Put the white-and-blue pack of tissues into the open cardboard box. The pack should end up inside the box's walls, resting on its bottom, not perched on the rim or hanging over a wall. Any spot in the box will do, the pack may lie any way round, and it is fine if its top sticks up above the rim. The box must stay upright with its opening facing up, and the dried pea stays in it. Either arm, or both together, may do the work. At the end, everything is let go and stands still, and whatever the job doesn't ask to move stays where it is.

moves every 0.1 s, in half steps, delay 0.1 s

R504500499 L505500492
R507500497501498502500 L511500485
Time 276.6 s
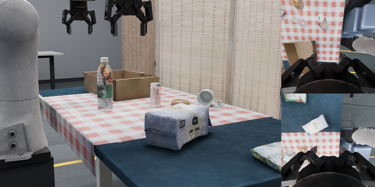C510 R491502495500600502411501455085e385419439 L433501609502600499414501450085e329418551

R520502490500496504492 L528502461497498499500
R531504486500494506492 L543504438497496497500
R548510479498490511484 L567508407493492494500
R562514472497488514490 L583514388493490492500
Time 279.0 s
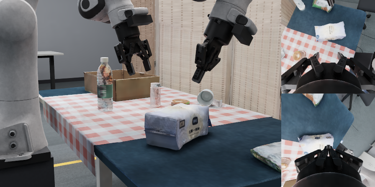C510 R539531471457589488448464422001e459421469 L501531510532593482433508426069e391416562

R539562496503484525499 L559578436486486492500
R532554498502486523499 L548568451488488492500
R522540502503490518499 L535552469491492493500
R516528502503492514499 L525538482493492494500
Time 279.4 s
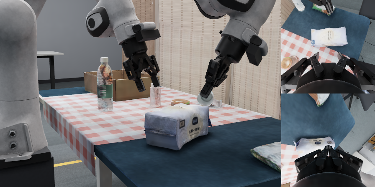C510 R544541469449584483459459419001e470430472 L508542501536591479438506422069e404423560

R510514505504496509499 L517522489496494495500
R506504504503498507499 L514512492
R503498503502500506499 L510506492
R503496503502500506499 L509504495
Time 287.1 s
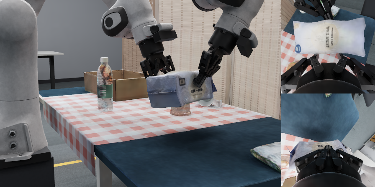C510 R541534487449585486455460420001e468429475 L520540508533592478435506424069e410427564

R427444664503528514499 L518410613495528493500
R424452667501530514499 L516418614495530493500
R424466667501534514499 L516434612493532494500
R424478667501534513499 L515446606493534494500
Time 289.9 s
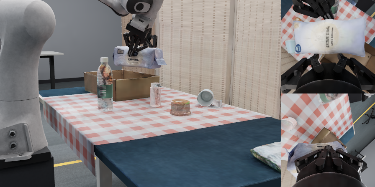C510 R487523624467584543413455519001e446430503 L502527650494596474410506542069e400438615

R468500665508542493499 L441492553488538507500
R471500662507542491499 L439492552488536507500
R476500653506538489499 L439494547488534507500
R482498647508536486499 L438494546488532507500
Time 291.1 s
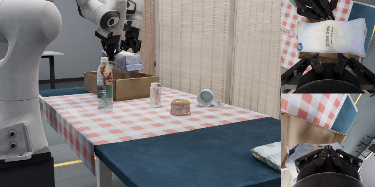C510 R459533664481585549425455549001e434450526 L483534683486597479430505571069e398448625

R545570555513514484499 L470580479490506508500
R547570550513512484499 L472584477490506508500
R548568546514512486499 L470584473490506508500
R547564544515510488499 L469584469491506510500
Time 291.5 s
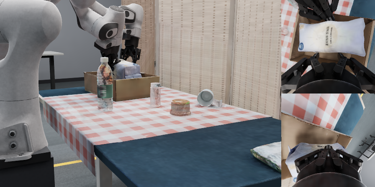C510 R459547666483586548426457551001e434457530 L483546684487597479430506572069e399452628

R546556542516510487499 L469578469491506510500
R548552541516508487499 L471574469491506510500
R548540541516508487499 L471564469493506509500
R550532541517506489499 L471558469493506509500
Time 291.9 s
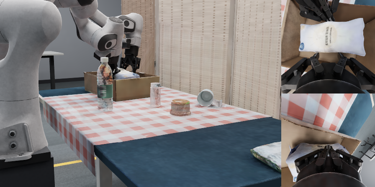C510 R458559666484587547426458552001e435464533 L483558685487597478431507572069e400457630

R544518535517506489499 L475544475493506509500
R537512524517506489499 L481534479492504512500
R532504516516504487499 L489522483492504512500
R524500508515504488499 L496516489492504512500
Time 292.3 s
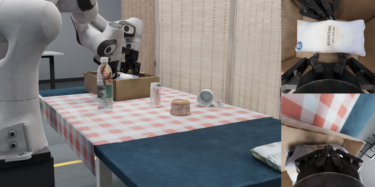C510 R458563667484586549427457552001e435468534 L483563685487597479431506572069e401460631

R523500504513504489499 L495512487491504510500
R523498504511504489499 L492510486491504510500
R522498502509504490499 L490508485490504508500
R522496502510504492499 L486504486492504507500
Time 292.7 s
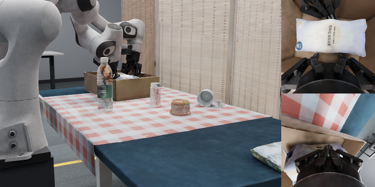C510 R458563668486585551426457552001e435468534 L484564686486597479431506572069e403463631

R522496502508502493499 L486504486492504507500
R522496502508502493499 L485502484492504507500
R522496500506502493499 L486502486494504507500
R522496500506502493499 L486502486494504507500
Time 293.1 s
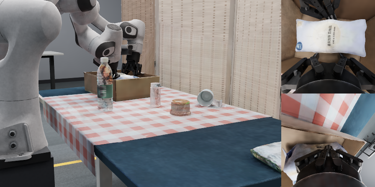C510 R459564668487584552426456551001e435468534 L484565685485596478431506573069e404464631

R519494499504502494499 L487502488495502504500
R519494499502502495499 L487502488495502504500
R520494501 L487502488495500504500
R520494501 L487502488
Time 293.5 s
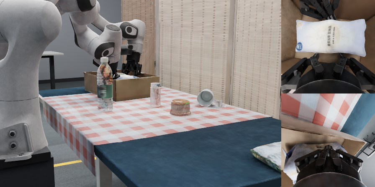C510 R459564668488584553425457551001e435467534 L484565685484596477432506573069e404464631

R520494501 L487502488
R520494501 L487502488
R520494501 L487502488
R520494501 L487502488
R520494501 L487502488
R515494494 L493502494497500503500
R509494490 L499502498
R499492481 L507500506500500500500
R492490473 L517498515502500499500
R487474466 L515482516505500496500
R482460464 L510468515506500493500
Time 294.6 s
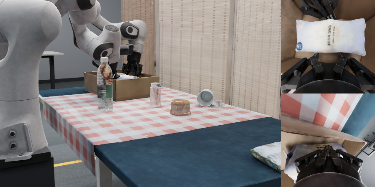C510 R459564667489583555425457551001e435465533 L485565685483596476432506573069e405466631

R482436460 L507446519509500490500
R483418457 L504426520512500487500
R493400449 L499404524515500483500
R502390439 L491390527516500481500
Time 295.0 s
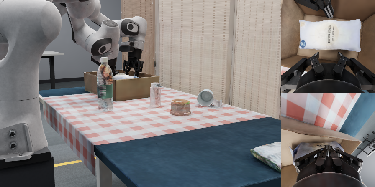C510 R458557663490583555425457551001e434458530 L487559688485597479432505573069e405463630

R514392430 L482390524514500482500
R523396422 L474394521512502482500
R521414423494498502499 L474414515511502483500
R517430427493498505499 L477430511509502484500
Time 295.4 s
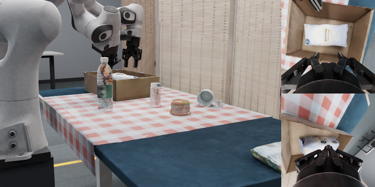C510 R462541658492582557425457551001e434446523 L486543693491599486432504574069e400454628

R506452440493498505499 L483452505508500486500
R498468451493498505499 L487468501506500487500
R491482465493496505499 L494484496505500490500
R486492475493496505499 L497492493503502490500
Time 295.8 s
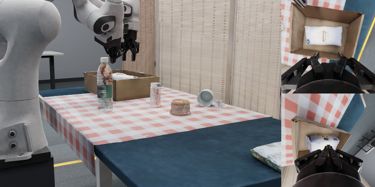C510 R465534651492582557425457551001e435439518 L483536695494599489432504574069e397448627

R486496482495496504499 L499494492501502491500
R488496485495498504499 L500494494501502491500
R489494487495498504499 L499492496503500490500
R489492489495498504499 L499492498503500490500
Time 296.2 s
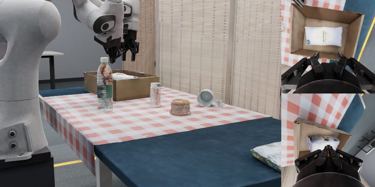C510 R465534650491583556425458551001e434438517 L483536694494599489433504574069e396447626

R490492491 L497494497502500493500
R493492492 L493498494
R496496495 L497504493
L500506494
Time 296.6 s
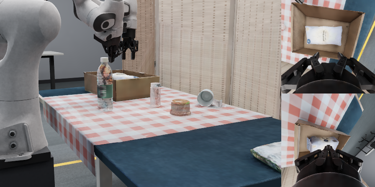C510 R464533649489583555425457551001e434437516 L483534695498600490433506574069e394445626

L502506495
R499504503 L504504499
hold
L501498504
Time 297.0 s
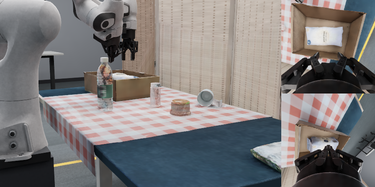C510 R463533648489583554425458551001e434436516 L483535693498599490433506574069e394444625

L501498504
R503502503 L501498504
L501498504
L501498504
L501498504
L501498504
L501500504
hold
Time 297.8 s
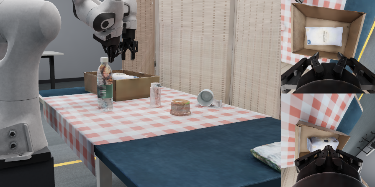C510 R463533648490584554425457551001e434436516 L483535694498600490433506574069e394444625

hold
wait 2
R501502504502500499540 L500502500500500500516
R501500504502500499540 L500502500500500500516
R501500504502500499540 L502502499500500500512
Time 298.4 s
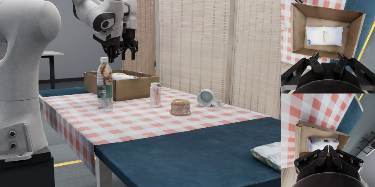C510 R463533648489584554425458551009e434436516 L483535694498600490433506574078e394444625

R501498504502500499540 L502502499
R501498504502500499540
R501498504502500499540
R501498504502500499540
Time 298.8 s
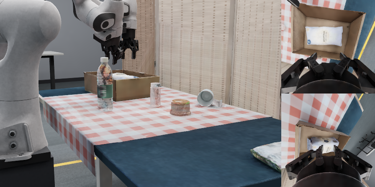C510 R464533648490584554425458551044e434436516 L483535694498600490433506574085e394444625

R501498504502500499537
R499500503500500500528
R499500503500500500520
R499500503500500500511
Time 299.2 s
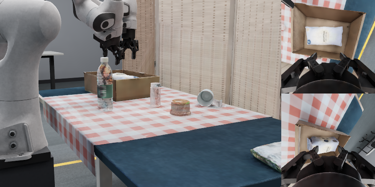C510 R464533649490583554425458551079e434436516 L483535694498600490433506574085e394444625

hold
hold
hold
hold
